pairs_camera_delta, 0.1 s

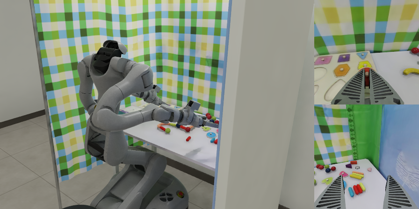R 310 100 1619, 81 17 56, 50 31 -81, 119. L 67 7 2178, 60 31 74, 70 25 -67, 11. Camera 825, 0 -94 -34

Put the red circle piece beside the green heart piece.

R: position x=+0 y=+0 z=+0 | L: position x=+3 y=-9 z=-5 rotation rx=+0.0 ry=+0.3 rz=-0.4 grip=-5
